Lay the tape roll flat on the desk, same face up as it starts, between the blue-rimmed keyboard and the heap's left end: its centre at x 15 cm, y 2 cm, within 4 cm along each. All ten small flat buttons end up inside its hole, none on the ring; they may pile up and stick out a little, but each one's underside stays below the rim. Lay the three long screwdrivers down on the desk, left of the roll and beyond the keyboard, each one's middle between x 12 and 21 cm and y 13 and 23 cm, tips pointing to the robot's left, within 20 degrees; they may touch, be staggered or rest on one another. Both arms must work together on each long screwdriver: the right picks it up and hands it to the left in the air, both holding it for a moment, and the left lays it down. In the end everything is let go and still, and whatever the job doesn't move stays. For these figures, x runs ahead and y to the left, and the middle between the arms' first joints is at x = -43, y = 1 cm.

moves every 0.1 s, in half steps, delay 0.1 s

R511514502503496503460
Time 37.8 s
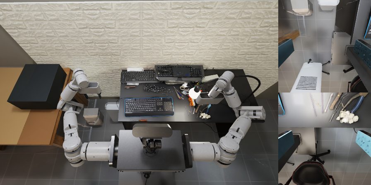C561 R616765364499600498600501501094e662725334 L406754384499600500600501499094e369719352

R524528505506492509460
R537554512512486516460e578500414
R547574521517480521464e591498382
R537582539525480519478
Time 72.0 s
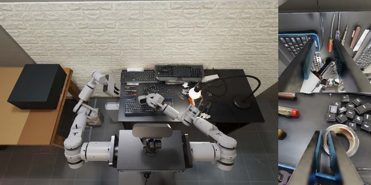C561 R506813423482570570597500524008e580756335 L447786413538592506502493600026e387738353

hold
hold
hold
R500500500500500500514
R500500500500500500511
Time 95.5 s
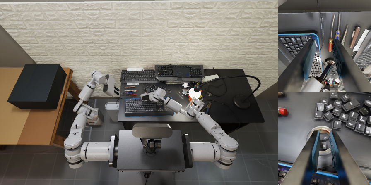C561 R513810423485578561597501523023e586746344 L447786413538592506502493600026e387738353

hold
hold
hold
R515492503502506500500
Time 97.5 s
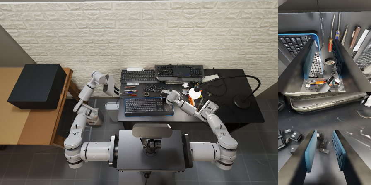C561 R570811431521567572596500471023e613754342 L447786413538592506502493600026e387738353

hold
hold
hold
R498508500
R497518503
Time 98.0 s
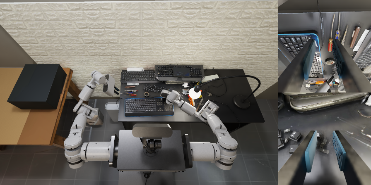C561 R570812431521567572596500471023e612754341 L447786413538592506502493600026e387738353

R498520502
R501516504
R501512504
R500508502
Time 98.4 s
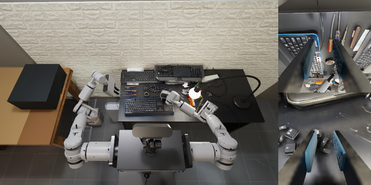C561 R570815432521567572596500471023e611755341 L447786413538592506502493600026e387738353

R500504500500500500483
R500502500500502500483
R500500500500502500493
hold
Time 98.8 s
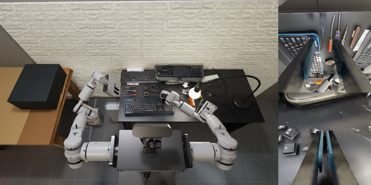C561 R570816432522566572596500471005e611755341 L447786413538592506502493600026e387738353

hold
hold
R497482495
R496464491
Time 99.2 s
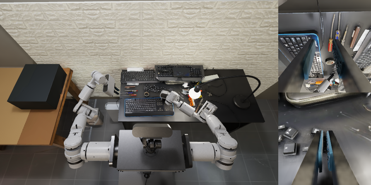C561 R570815432522567571596500471005e611755341 L447786413538592506502493600026e387738353

R459462492496490501500
R423466494494480501500
R398476491494474501500
R385486490492470502500
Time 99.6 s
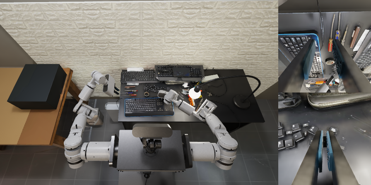C561 R556808429513569571599499483005e607752343 L447786413538592506502493600026e387738353

R383494488492468502500
R381496487492468500500
R383496486492468500500
R380496485490468502500
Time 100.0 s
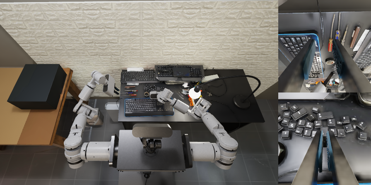C561 R534807427498573568600499504005e597749345 L447786413538592506502493600026e387738353

R397502487492474502500
R412506490496480501500
R441514494498490500500
R465518499
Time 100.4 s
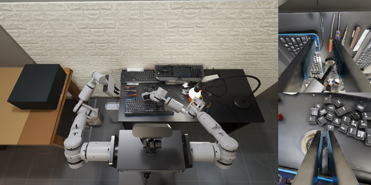C561 R512809425485576563597500523005e586746345 L447786413538592506502493600026e387738353

R484510499
R494502499
hold
hold
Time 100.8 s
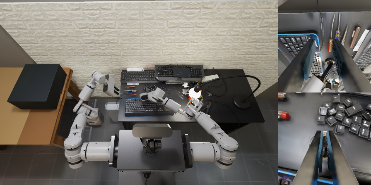C561 R511810425486576563597500522005e583745344 L447786413538592506502493600026e387738353

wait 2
R500500500500498500519
R502500500500498500519
R500500498500500500510
hold
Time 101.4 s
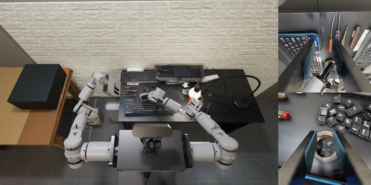C561 R511810425485576563597500523023e583745344 L447786413538592506502493600026e387738353

hold
hold
R515492503498508500500
R532482507498516500500
R564482511496528501500
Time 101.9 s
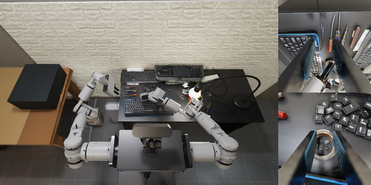C561 R514809425488577563598500518023e584745345 L447786413538592506502493600026e387738353

R592486511492538500500
R606490510490544500500
R615492512490546502500
R615496510490544502500
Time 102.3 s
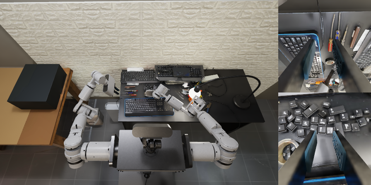C561 R535807427507581558599502486023e588743347 L447786413538592506502493600026e387738353

R615496510490546502500
R614496508492546502500
R614496508492544502500
R597506506492538502500
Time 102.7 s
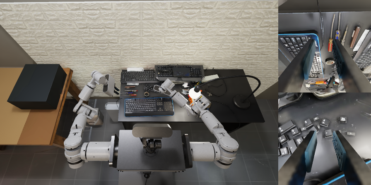C561 R560806429524585547588501453023e593741349 L447786413538592506502493600026e387738353

R579514504492532502500
R539522500496516501500
R507528496
R497524495
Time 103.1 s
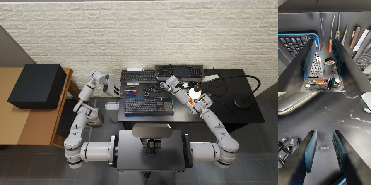C561 R570810430530587540580500440023e595740350 L447786413538592506502493600026e387738353

R499514496
R500506500
hold
hold
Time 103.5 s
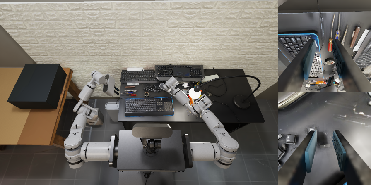C561 R570812429530587540580500440023e594741349 L447786413538592506502493600026e387738353

hold
R497510495
R492518490
R494518491
R497518495
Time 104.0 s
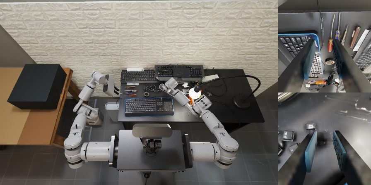C561 R569814428530587540580500440023e594742349 L447786413538592506502493600026e387738353

R500512498
R500508498
R500504498500500500490
R498502500500500500490
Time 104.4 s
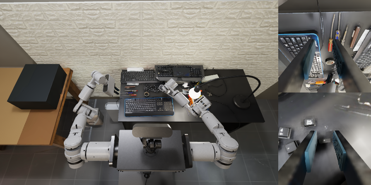C561 R569816427530587540580500440017e594743348 L447786413538592506502493600026e387738353

hold
hold
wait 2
R500482498
R500464498
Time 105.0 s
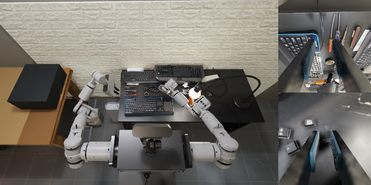C561 R568815427530587540580500440016e593743348 L447786413538592506502493600026e387738353

R459460501498482500500
R423464502498464498500
R397474497500454500500
R388486493500450500500
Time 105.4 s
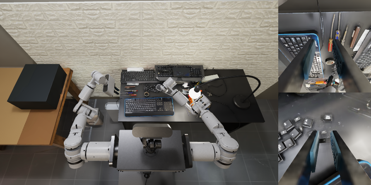C561 R555808427521587545592499460016e591741349 L447786413538592506502493600026e387738353

R383494488500448500500
R381496487500448502500
R384498486500450502500
R384498486500450502500
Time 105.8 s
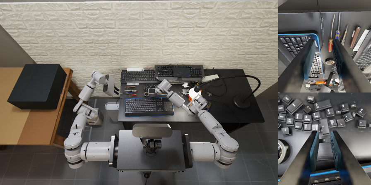C561 R530807425501587549600499499016e585740348 L447786413538592506502493600026e387738353

R399504487500458502500
R416510489500470502500
R444514496500484502500
R465516499
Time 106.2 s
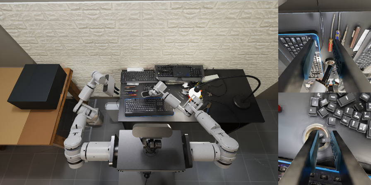C561 R512809422488587548597500523016e579739346 L447786413538592506502493600026e387738353

R484510499
R496502499
hold
hold
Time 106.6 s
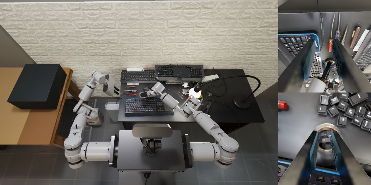C561 R511811423488587548597500523016e576738345 L447786413538592506502493600026e387738353

R500500500500500500508
R500500500500500500508
R500500500500500500505
hold
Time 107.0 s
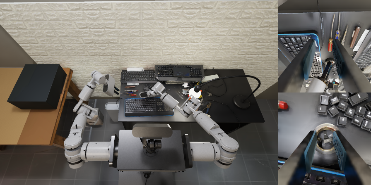C561 R511811423488587548597500523024e576738345 L447786413538592506502493600026e387738353

hold
hold
R517490504504504499493
R536482507506510499493
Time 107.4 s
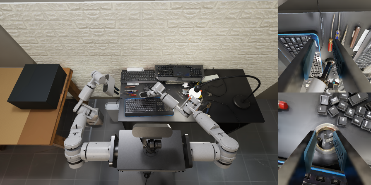C561 R511809423488586550598501522020e579739346 L447786413538592506502493600026e387738353

R574484511512516497500
R601484513518518498500
R621492511520518500500
R627496512521518502500
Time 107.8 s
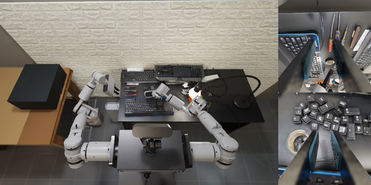C561 R530805425495579561600499509017e594745346 L447786413538592506502493600026e387738353

R627498512521520502500
R629498509520520500500
R613506511516516501500
R594512511515514501500
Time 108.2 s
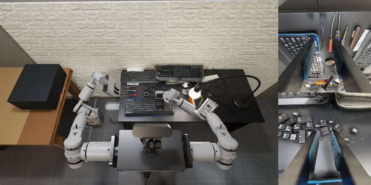C561 R556805428504570572600500495017e612752343 L447786413538592506502493600026e387738353

R551524510508508500500
R514534509
R503526505
R501514504
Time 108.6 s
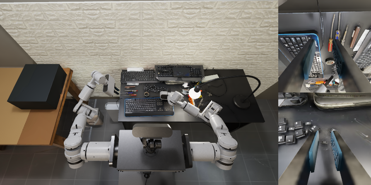C561 R563810430506567574600500491017e618754341 L447786413538592506502493600026e387738353

R498506502
hold
hold
hold
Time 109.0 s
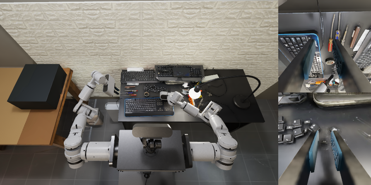C561 R562811430506567574600500491017e618755340 L447786413538592506502493600026e387738353

R506506507
R511512512
R508514509
R503514505
R493508504
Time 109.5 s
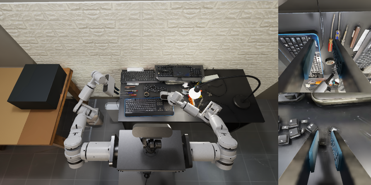C561 R564814432506567574600500491017e618755340 L447786413538592506502493600026e387738353

R486502503
R491504498
R501508494
R501508494
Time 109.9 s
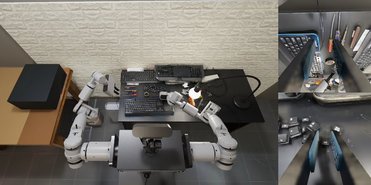C561 R562815432506567574600500491017e616756340 L447786413538592506502493600026e387738353

R499508496
R500504500500500500491
R500500500500500500491
hold
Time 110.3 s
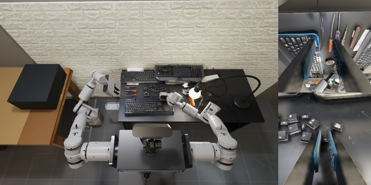C561 R562816431506567574600500491010e617756340 L447786413538592506502493600026e387738353

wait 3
R499480496
R498462490
R456462493496492499500
R413468496490484500500
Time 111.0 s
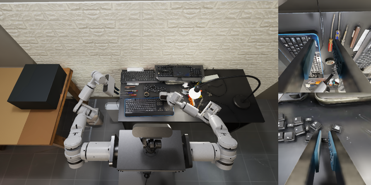C561 R559811429506568573600499493010e614754341 L447786413538592506502493600026e387738353

R386476492490478502500
R379486489490476500500
R378492485490476500500
R377494479490476500500
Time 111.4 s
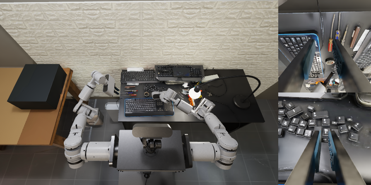C561 R534808427493574567599499511010e602750345 L447786413538592506502493600026e387738353

R391500480494480499500
R404506484496484501500
R437512491496490501500
R461518498
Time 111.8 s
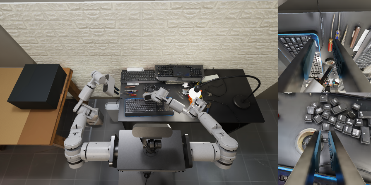C561 R515809424485577562597500523010e589747345 L447786413538592506502493600026e387738353

R482510500
R494500499
hold
hold
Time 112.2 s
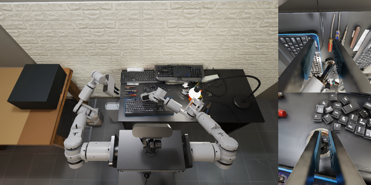C561 R513810424485577562597500523010e586746344 L447786413538592506502493600026e387738353

hold
R500500498500500500510
R500500500500500500510
R500500500500500500505
hold
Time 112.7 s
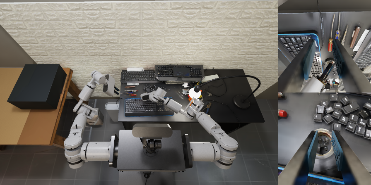C561 R513810424485577562597500523019e586746344 L447786413538592506502493600026e387738353

hold
hold
R514492507502506500526
R529484512504510501526
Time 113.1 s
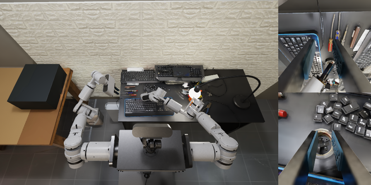C561 R513810424486577563598500522030e587746344 L447786413538592506502493600026e387738353

R556484525508516500516
R582486538510522500500
R597490543512524499500
R604492545512524499500
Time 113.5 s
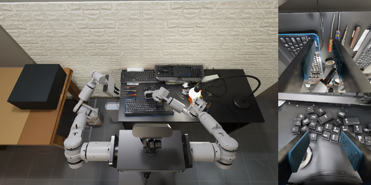C561 R529806432495571570600500507045e593747345 L447786413538592506502493600026e387738353

R606494547512526499500
R602494546512526499500
R583504535508520500500
R567512529506516501500
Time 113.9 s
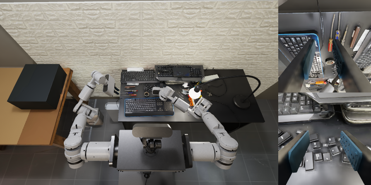C561 R547805440507566575600500491045e600749345 L447786413538592506502493600026e387738353

R536522517504508499500
R509530504
R500524500
R500514498
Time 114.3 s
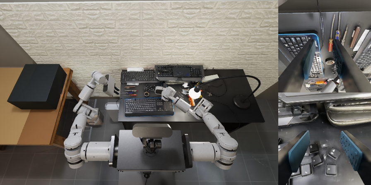C561 R555810443512564576599500485045e601750344 L447786413538592506502493600026e387738353

R500506500
hold
hold
hold
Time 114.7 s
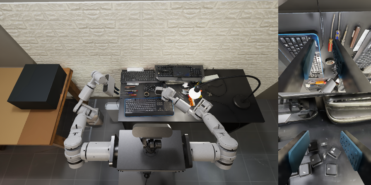C561 R555811443512564576599500485045e600751344 L447786413538592506502493600026e387738353

R480498492
R460496484
R451494482
R458494484
R476502491
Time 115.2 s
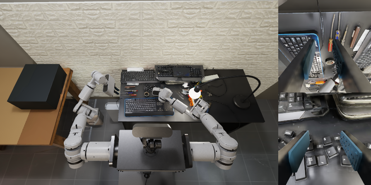C561 R546810440511564576599500485045e595751343 L447786413538592506502493600026e387738353

R493508497
R500506500
hold
hold
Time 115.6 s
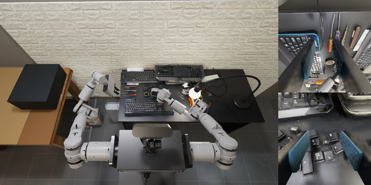C561 R545811440511564576599500485045e593751343 L447786413538592506502493600026e387738353

hold
R502502502500500500460
R504504501500500500460
R502506500500500500470
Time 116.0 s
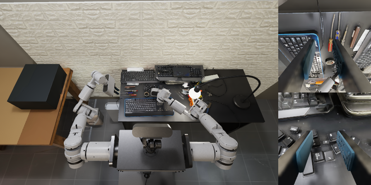C561 R545811440511564576599500485022e593751343 L447786413538592506502493600026e387738353

R500506500500500500484
R500508500
R500508500500500500505
R500508500500500500505
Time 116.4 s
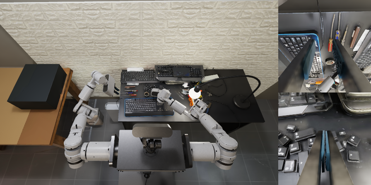C561 R546813440512564576599500485001e593751343 L447786413538592506502493600026e387738353

R500508500500500500505
R500506500
hold
hold
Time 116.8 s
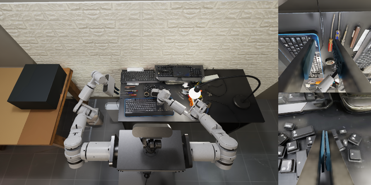C561 R546814440512564576599500485001e593752342 L447786413538592506502493600026e387738353

hold
R500498500500500500508
R500500500500500500508
hold
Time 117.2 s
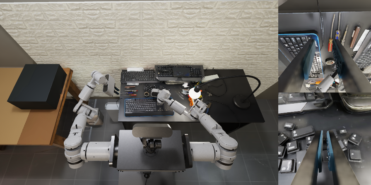C561 R546814440512564576599500485008e593752342 L447786413538592506502493600026e387738353

hold
hold
hold
R500498500500500500510
R498500500500500500510
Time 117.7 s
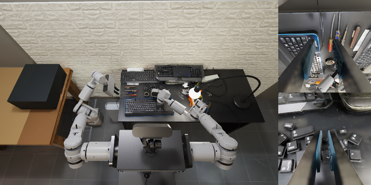C561 R546814440512564576599500485014e593752342 L447786413538592506502493600026e387738353

hold
hold
hold
hold
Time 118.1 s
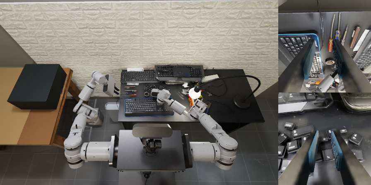C561 R546814440512564576599500485018e593752342 L447786413538592506502493600026e387738353

R501500504
R502500510
R503498512
R503498512
R499504504
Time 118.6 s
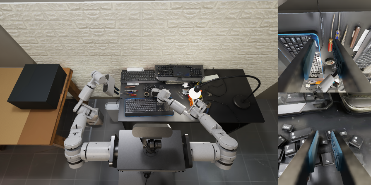C561 R547815442512564576599500485018e592751343 L447786413538592506502493600026e387738353

R497508497
R499508494
R501508494
R499504496500500500490
